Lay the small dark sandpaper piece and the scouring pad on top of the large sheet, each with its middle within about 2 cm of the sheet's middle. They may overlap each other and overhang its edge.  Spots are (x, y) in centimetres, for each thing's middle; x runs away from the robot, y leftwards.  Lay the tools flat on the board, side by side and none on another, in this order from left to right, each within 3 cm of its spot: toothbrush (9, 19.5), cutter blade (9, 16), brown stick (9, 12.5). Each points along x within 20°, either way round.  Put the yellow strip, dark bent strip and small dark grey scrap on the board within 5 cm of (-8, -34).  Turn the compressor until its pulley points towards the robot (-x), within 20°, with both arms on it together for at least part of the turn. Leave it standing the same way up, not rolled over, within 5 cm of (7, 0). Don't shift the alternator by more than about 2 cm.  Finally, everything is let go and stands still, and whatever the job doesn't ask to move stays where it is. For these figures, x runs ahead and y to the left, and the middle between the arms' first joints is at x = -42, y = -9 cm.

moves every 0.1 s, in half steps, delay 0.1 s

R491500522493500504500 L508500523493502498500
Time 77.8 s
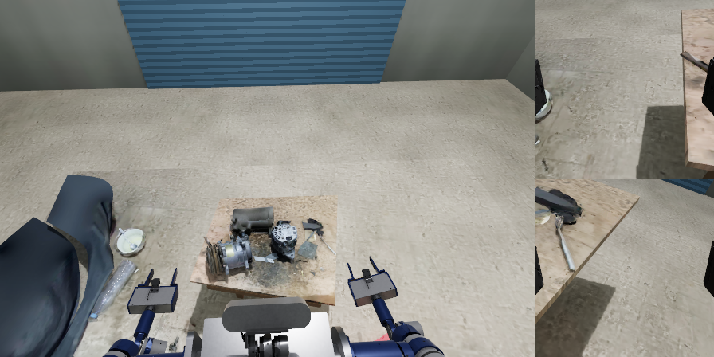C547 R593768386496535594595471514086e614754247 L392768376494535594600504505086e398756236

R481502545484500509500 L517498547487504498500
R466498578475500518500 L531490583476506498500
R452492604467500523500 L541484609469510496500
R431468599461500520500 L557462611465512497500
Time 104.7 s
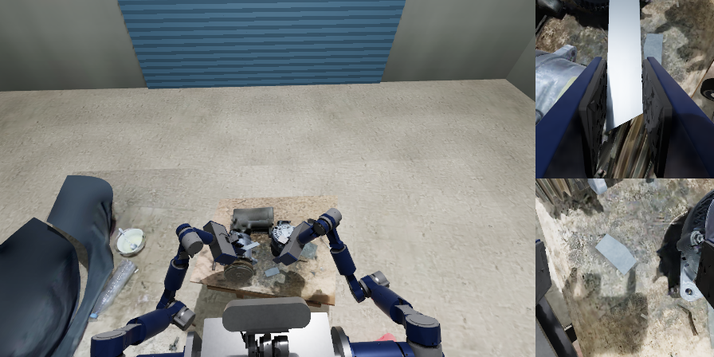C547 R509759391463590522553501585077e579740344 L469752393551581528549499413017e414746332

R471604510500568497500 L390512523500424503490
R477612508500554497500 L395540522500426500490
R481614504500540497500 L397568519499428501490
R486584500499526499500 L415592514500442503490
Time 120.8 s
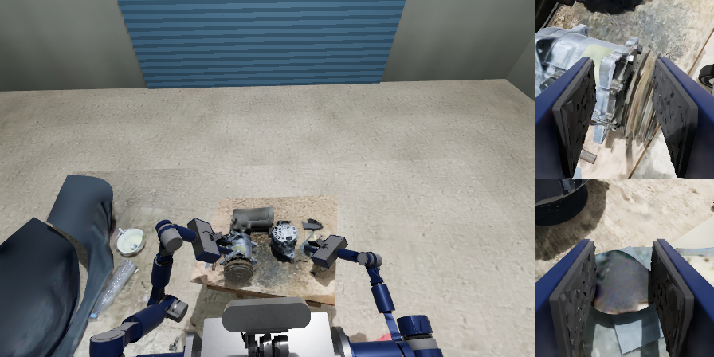C547 R545795421442562554568499574027e612759312 L459746390554581522539500408030e407742336

hold
hold
hold
R500498500500500500521
R500498500500500500521
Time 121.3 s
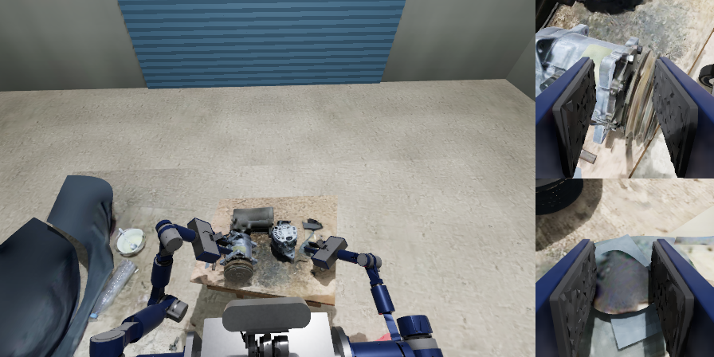C547 R546797420443562554568499573030e612760311 L459746390554581522539500408030e407742336

R510484490500500500515
R522468482
R560468482488506490500
R595474482475512479500
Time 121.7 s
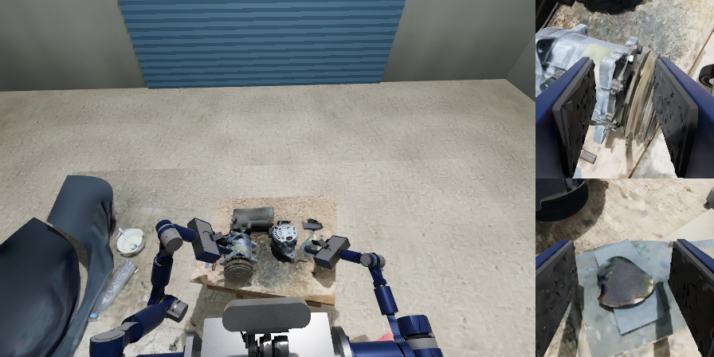C547 R549792418443564553568501573048e615758311 L459746390554581522539500408030e407742336

R608488492471516472500
R612502500470520468500
R583504501477514475500
R554502502485508484500
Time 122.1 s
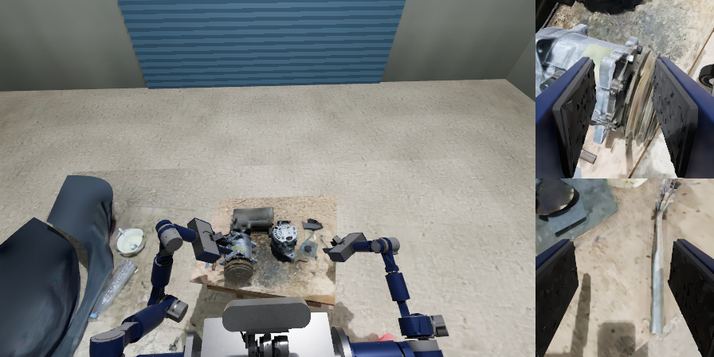C547 R571791416464583543577501564048e623752319 L459746390554581522539500408030e407742336

R527502502493504493500
R507500502
hold
hold
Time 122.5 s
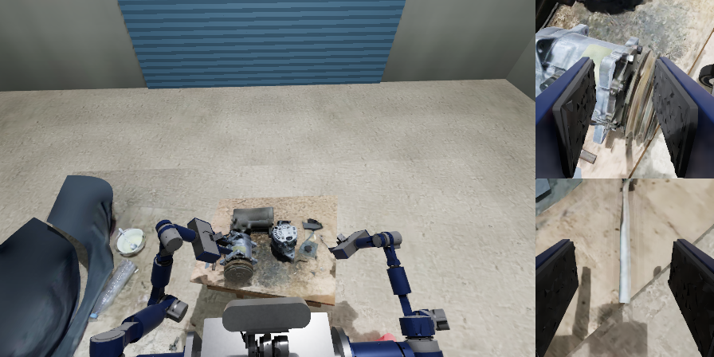C547 R576791416469586540579500561048e624749323 L459746390554581522539500408030e407742336

hold
R500520500500500500478
R500542497500498500478
R500540497500498500494
R501530499
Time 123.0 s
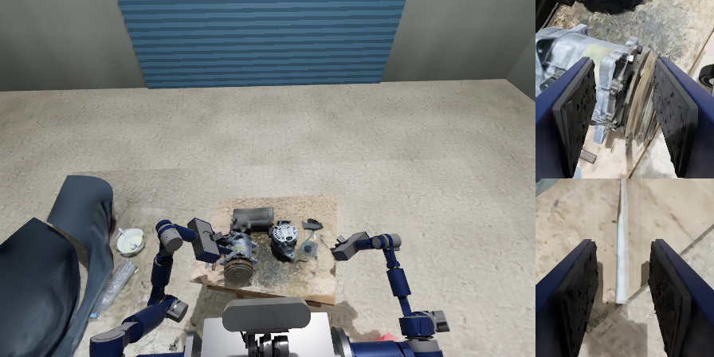C547 R577796416469586540578499562026e624750321 L459746390554581522539500408030e407742336

R501520499
R500514500
R500510500
R499510499
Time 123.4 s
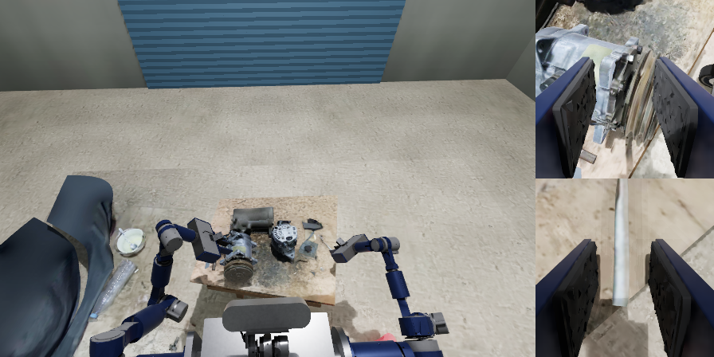C547 R577800416469586540578500562026e623751320 L459746390554581522539500408030e407742336

R500506500
hold
hold
hold
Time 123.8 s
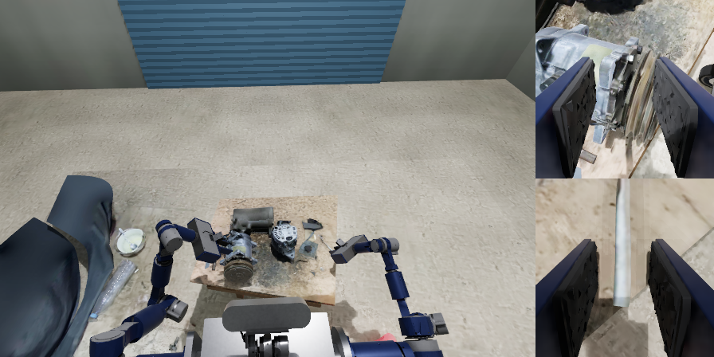C547 R577801416469586540578500562026e623751320 L459746390554581522539500408030e407742336

R500500500500500500474
R500500500500500500474
R500500500500500500492
R500502500500500500492
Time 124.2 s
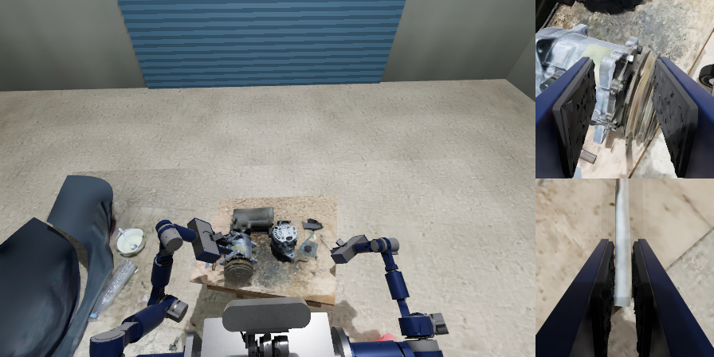C547 R577801416469586540578500562008e623751320 L459746390554581522539500408030e407742337

R500500500500500500492
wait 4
R506484489 L521500499500508500500
R515468478 L542500499500516500500
R496442466500486500492 L572498498500528500500
R473424454500472500492 L595498499500538500500
R446422454500460500492 L600498499500540500500
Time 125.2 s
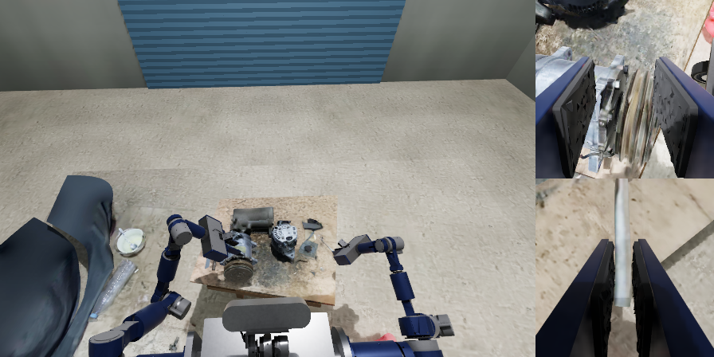C547 R576792410466587537574500568008e626749320 L470746390556582513524500403030e411738339

R425422458500452500492 L598498499500538500500
R417426457500452500492 L574498500500528500500
R414430460500454500492 L548498499499518499500
R405436466500460500492 L523496501501508499500
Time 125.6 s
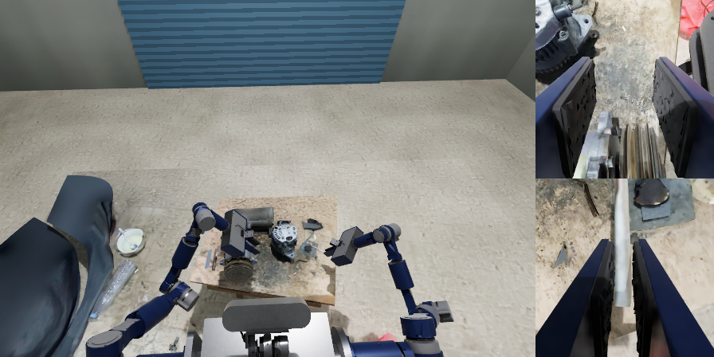C547 R560776400456587523546500589008e625743329 L488746390558582499499500400030e418730344

R399440468501464501492 L506498500
R393452471500468500492
R392458475500474500492
R388462476500476500492
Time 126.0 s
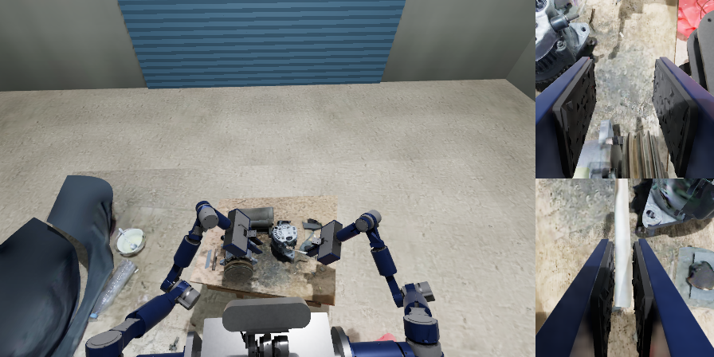C547 R538764394451587511522500598008e613738341 L490746390558581498497500400030e419729345

R386466478501478501492
R390466482501482501492
R400466487500486500492
R425472490500492500492
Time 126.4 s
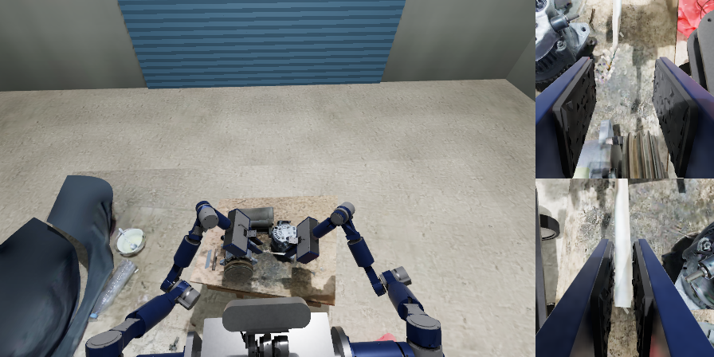C547 R515757389450586503507500600008e596734349 L490746390558581498497500400030e419729345

R452478495
R477490499
R494496500
hold
